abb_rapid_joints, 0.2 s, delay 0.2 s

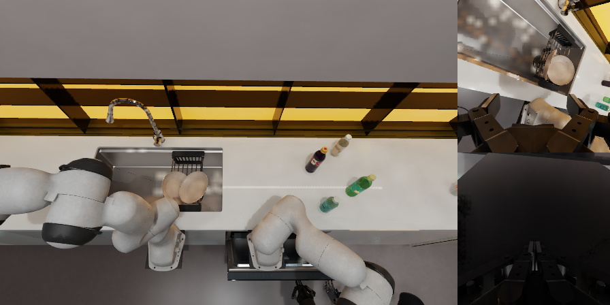R joints -134 60 -13 -118 39 119 -54, -207 -442 -186, 79 8 -61, -9 100 0, 2. L joints 37 -4 47 -112 -17 77 13, 119 637 346, 27 -56 -78, 35 -70 62, 85. Camera -176 -41 1195, 49 -2 -87, 0 -100 2
T_ROB_R: MoveAbsJ [-134.1,60.3,-12.7,-117.9,39.3,118.8,-53.7], vmax, fine, tool0;
T_ROB_R: g_MoveTo 2.2;
T_ROB_L: MoveAbsJ [37.0,-3.9,47.0,-112.3,-17.1,76.8,13.1], vmax, fine, tool0;
T_ROB_L: g_MoveTo 85.0;

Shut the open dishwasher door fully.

T_ROB_R: MoveAbsJ [-131.5,55.4,-10.6,-126.3,42.2,122.0,-54.0], vmax, fine, tool0;
T_ROB_R: g_MoveTo 2.0;
